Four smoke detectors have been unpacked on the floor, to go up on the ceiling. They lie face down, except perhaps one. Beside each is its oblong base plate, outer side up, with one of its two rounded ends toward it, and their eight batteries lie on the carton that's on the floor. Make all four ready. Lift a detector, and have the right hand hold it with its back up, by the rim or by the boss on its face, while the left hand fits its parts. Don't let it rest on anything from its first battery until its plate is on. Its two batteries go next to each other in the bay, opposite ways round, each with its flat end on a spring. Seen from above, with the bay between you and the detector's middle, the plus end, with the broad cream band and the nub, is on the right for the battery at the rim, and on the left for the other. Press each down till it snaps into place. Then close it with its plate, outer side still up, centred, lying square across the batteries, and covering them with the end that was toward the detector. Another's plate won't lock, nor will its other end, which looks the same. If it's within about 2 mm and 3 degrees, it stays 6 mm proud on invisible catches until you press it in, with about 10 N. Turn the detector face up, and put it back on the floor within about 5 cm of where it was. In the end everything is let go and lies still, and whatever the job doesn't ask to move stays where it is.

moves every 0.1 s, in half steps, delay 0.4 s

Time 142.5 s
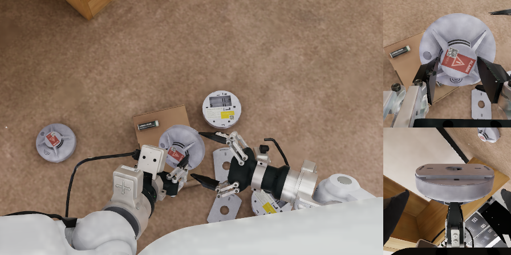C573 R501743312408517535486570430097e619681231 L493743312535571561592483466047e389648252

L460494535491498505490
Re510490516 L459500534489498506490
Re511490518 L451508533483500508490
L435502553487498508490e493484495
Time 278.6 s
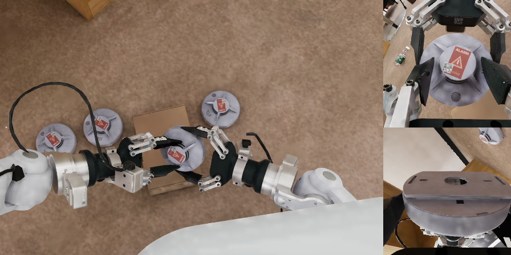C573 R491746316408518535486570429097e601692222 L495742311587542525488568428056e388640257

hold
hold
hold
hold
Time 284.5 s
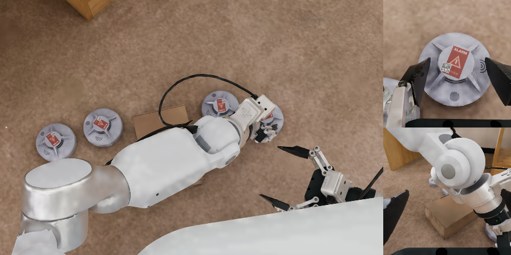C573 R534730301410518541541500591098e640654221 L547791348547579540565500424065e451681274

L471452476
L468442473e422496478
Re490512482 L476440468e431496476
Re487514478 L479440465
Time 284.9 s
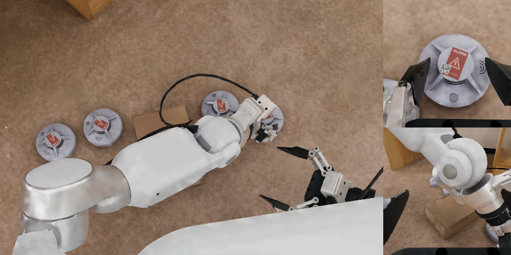C573 R534729301410518540541500591098e640654221 L547791348547579540565500424065e451681274

L476446468
L487464482
L490470486
Re487514476 L486472484
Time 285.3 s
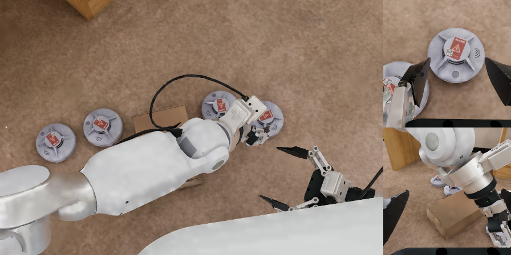C573 R533729301410517540540500592098e640654220 L540780342546579540566500425065e436679271

Re484518473 L481474489
R501498504 L488478488
L489482490
L491486493e485484508
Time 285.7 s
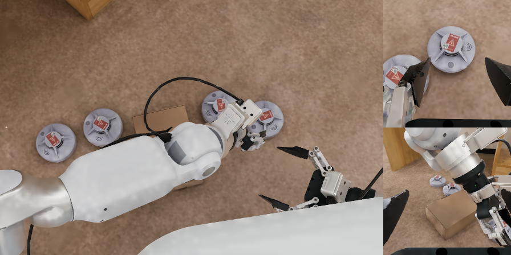C573 R534729301410517540541500591098e639655219 L537773338547579540565499424065e429678269

Re485514478 L491488495e486482510
Re482518473 L489490494
L489490492
L491492493
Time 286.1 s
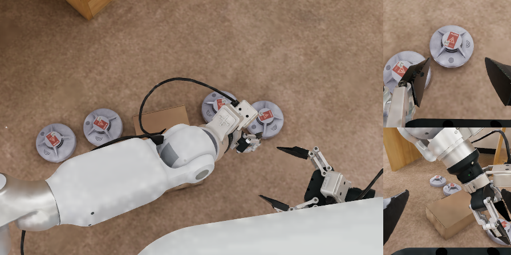C573 R534729301410518540541500591098e637657216 L534768336547579540565499424065e424676268

L495496495
L496500497e495492507
L496500499e497492508
hold
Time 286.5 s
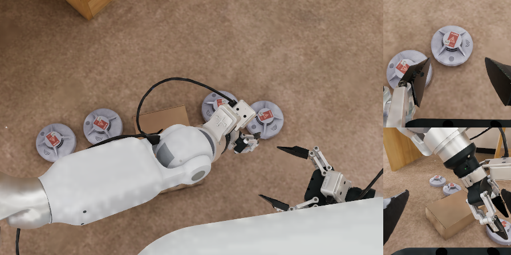C573 R534729301410518540541500591098e636658213 L533766335547579540565500424065e421673269

hold
hold
hold
hold
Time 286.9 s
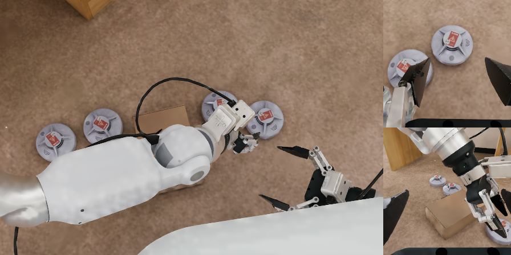C573 R534729301410518540541500591098e635659213 L533765335547579540565500424065e421672269

hold
hold
hold
hold
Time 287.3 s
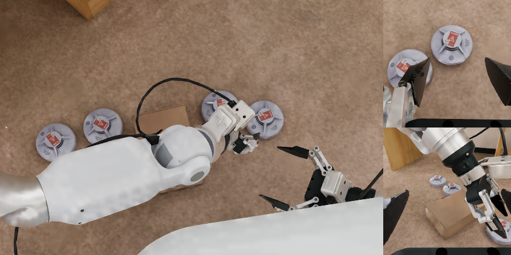C573 R534729301410518540541500591098e635659213 L533765334547579540565500424065e421672269

hold
hold
hold
hold
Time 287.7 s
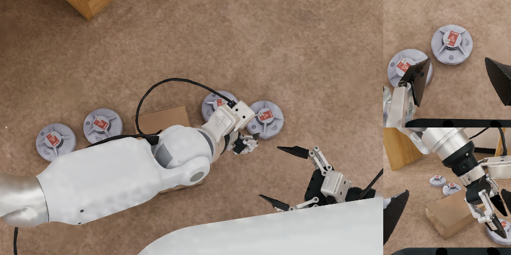C573 R534729301410518540541500591098e635659213 L532765334547579540565500424065e421672269

hold
hold
hold
hold
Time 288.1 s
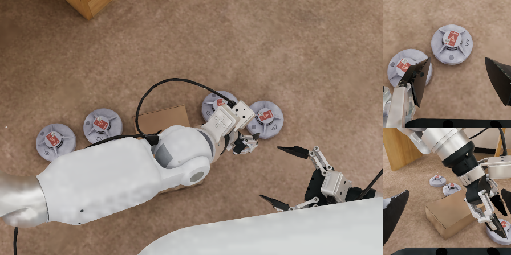C573 R534729301410518540541500591098e635659213 L532765334547579540565500424065e421672269

done
